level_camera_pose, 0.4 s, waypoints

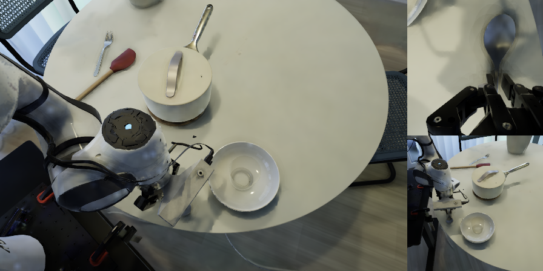R -105 654 172, 0 100 0, -59 0 -81, 15. Camera 671, 0 89 46, 100 0 0
R474663293500600500441500419015

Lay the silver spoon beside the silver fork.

R473660293500600500441500419000
